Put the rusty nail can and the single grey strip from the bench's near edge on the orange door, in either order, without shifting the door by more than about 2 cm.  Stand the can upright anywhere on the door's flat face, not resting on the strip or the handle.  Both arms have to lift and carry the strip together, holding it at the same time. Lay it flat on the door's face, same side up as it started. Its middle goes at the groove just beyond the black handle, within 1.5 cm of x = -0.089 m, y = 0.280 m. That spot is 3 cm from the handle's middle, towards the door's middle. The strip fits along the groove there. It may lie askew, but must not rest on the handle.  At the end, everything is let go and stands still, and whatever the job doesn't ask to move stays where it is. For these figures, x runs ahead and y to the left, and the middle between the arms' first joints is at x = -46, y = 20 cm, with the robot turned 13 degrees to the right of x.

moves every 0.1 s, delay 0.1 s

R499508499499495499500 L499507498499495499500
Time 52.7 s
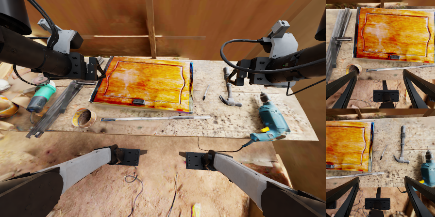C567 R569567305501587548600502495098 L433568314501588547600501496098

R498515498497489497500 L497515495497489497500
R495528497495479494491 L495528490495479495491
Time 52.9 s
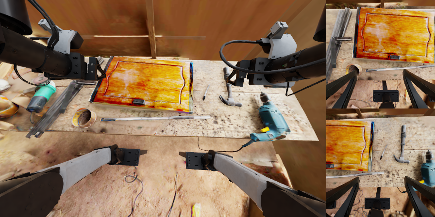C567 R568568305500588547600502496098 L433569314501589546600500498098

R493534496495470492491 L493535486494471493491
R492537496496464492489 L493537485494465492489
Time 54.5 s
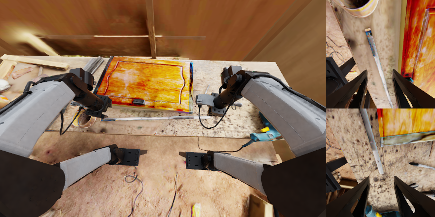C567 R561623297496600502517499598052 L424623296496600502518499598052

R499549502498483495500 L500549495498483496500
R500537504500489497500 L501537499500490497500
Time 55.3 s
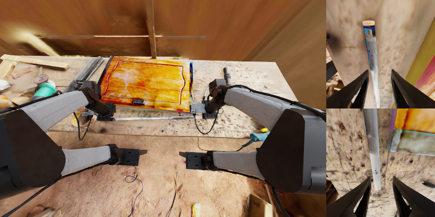C567 R561639299501600502500498600048 L423639297498600502501498600048

R498503492496498501500 L504504489495498498500
R498503492496498501500 L504503488495498498500
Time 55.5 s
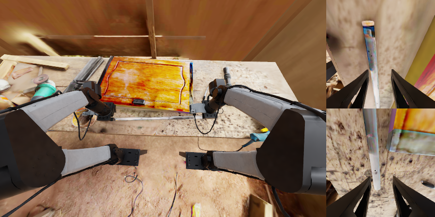C567 R561639299501600502500498600048 L423639297498600503500497600048

R498503491496498501500 L505503488495498498500
R498503491496499501500 L505504488495499498500
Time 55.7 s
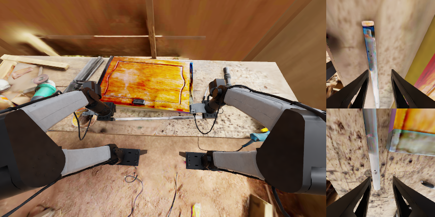C567 R561639299501600502500498600048 L423639297498600503500497600048

R498503491496499501500 L504504488495499498500
R498503491496499501500 L504503488495499498500
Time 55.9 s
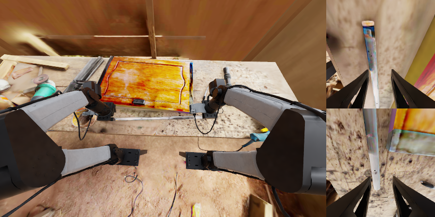C567 R561639299501600502499498600048 L423639297498600503500497600048

R498503491496499501500 L504503488495499498500
R498503491496499501500 L505503488495499498500
R498506490496499501500 L505506486495499498500
R498508489496499501500 L505509484495499498500
R498511488497499501500 L505513482495499498500
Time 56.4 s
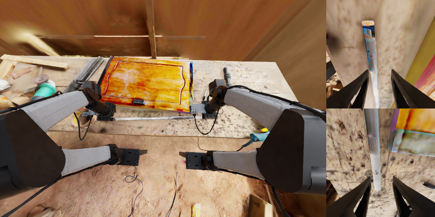C567 R561640298501600501499499600048 L423640297498600503500497600048

R498513490 L504514482495499498500
R499513492499500501504 L503514483496499498504
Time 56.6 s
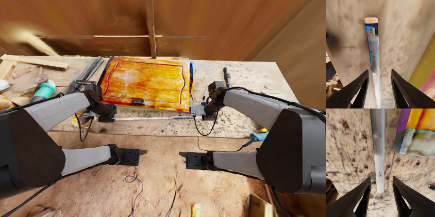C567 R561642296501600499499501600048 L423642295499600502500498600048

R499512495 L502513485496499498500
R499509497 L503510487496500498500
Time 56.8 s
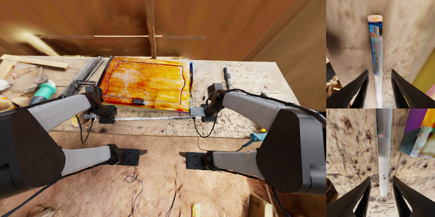C567 R561643295501600499499501600050 L423643294499600502499498600050

R498509497 L503508487496500498500
R498509497499500501460 L503508487496500498460
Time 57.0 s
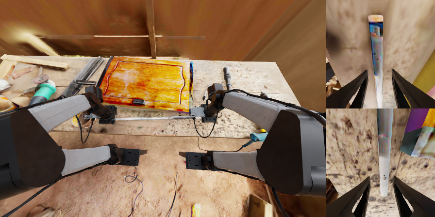C567 R561643294501600499499501600051 L423643294499600502499498600051

R498508497498500501460 L503509486495500498460
R499506496498500501468 L502508493498500499467
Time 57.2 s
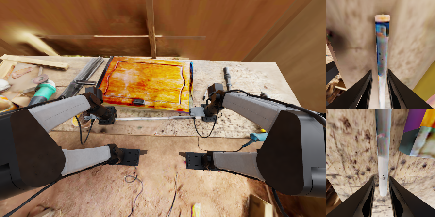C567 R561643295501600500499500600025 L423643293499600500498500600025

R499506495498500501483 L504508492497501499483
R499506495498500501483 L504508492497501499484
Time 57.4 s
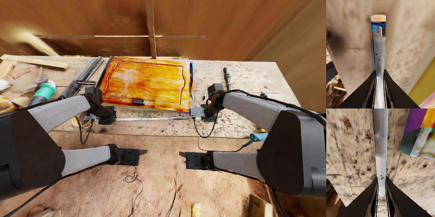C567 R561643295501600500499500600018 L423643293499600500498500600017

R498506495498500501483 L504508492497500498484
R498496496 L503498491497500499490
R498486496 L503487492497500499490
R499465497 L503467492497500499490
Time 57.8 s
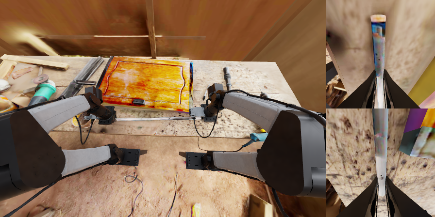C567 R561643295501600500499500600018 L423643293499600500498500600017

R499445497 L503447493
R499439497 L503441494
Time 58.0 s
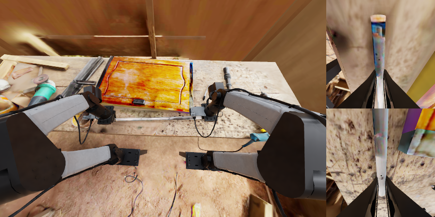C567 R561639295501600500498500600018 L423639293499600500498500600017

R498444493 L503446491497500499490
R499470486494500500490 L503472484493500499490
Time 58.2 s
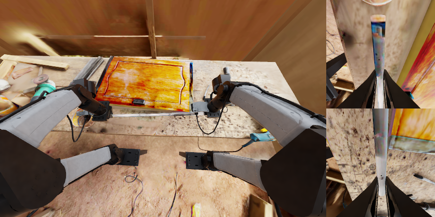C567 R561631298501600503498497600018 L423631295499600504498496600017

R499489484493500500490 L504492483492500499490
R499501485494500500490 L504503484493501499490
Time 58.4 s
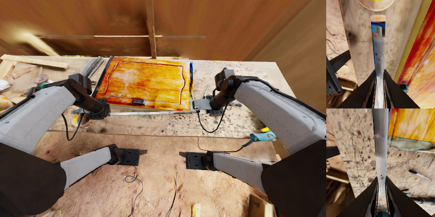C567 R561625298501600503498497600018 L423625295499600504498496600017

R500503489496501500490 L503504487495500499490
R500503490496501500490 L502504488495500499490
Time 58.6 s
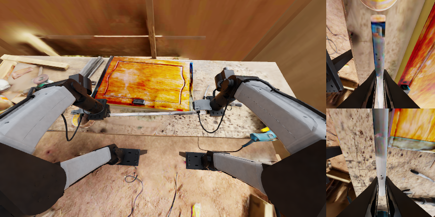C567 R561625297501600502498498600018 L423625294499600502498498600017

R500501491497501500490 L503503490496500499490
R499500493 L503502491496501499490
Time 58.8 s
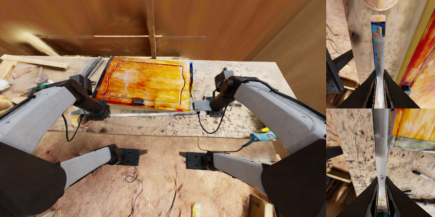C567 R561625296501600501498499600018 L423625294499600502498498600017

R500500493 L503502491496501499490
R500500493 L503502491496500499490
R499499493 L503502491496500499490
R500499493 L503502491496500499490
R500500493 L503502491496500499490
R500500493 L503502491496500499490
R500499493 L502502491497500499490
R499499493 L502502492497500499490
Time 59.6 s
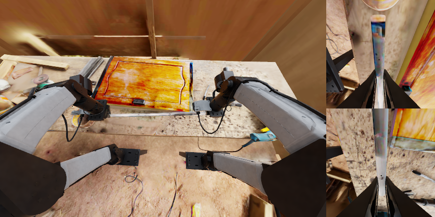C567 R561625296501600501498499600018 L423625294499600501498499600017

R499499494 L502501492497500499490
R499499495 L502500494
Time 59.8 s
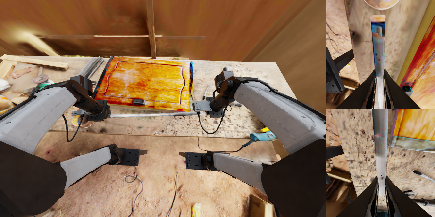C567 R561626296501600500498500600018 L423626293499600501498499600017

R499499495 L502500494
R499499495 L502500494
R499499495 L502500494
R499499495 L502500494
R499499495 L502500494
R499499495 L502500495
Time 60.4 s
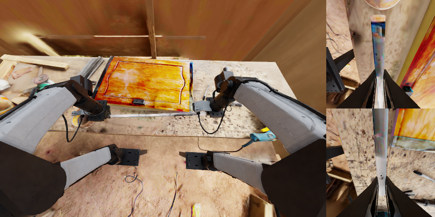C567 R561626295501600500498500600018 L423626293499600500498500600017

R499499497 L502500496
R499498498 L502500497
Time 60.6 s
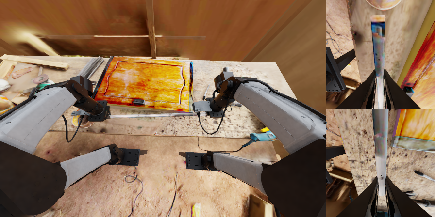C567 R561626295501600499498501600018 L423626292499600499498501600017

R499498499 L502500498
R499498500
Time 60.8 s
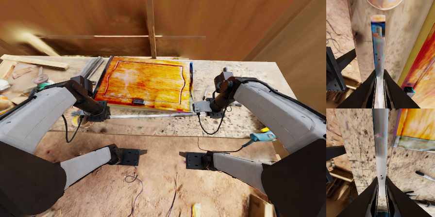C567 R561626294501600498498502600018 L423626292499600499498501600017

R499498500
R499498501
R499498501
R499498501
R499498501
R499498501
R499498501
R493495507 L495495510500501500490
R488491512501502501490 L489492520500502500490
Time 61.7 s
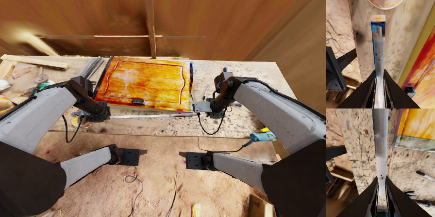C567 R561626294501600498498502600018 L423626291500600498498502600017

R481488520501503501490 L482488533500503500490
R477486526501503501490 L478487540501503500490
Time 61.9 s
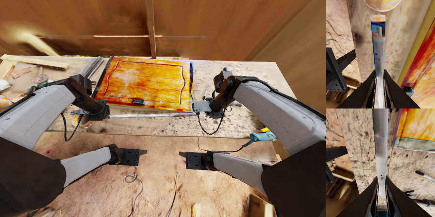C567 R560624295501600498500502600018 L422625294500600498500502600017

R475488528500503501490 L477488540500503500490
R480492521 L482492529
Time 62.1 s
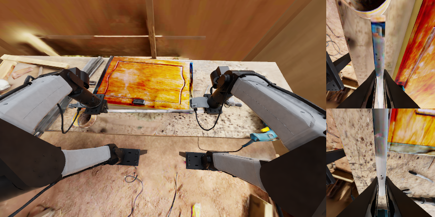C567 R556622299502600499502501600018 L419622301500600499502501600017

R480494520499503501490 L482494530499503500490
R479495520499503501490 L481495531499503500490
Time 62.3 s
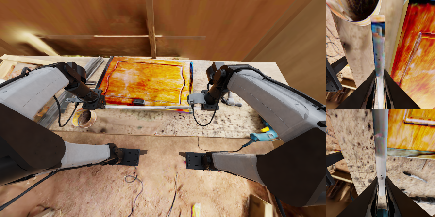C567 R554620302502600499503501600018 L416621305500600500503500600017

R476495525499503501490 L477494538499504500490
R479497521 L481496532499503500490
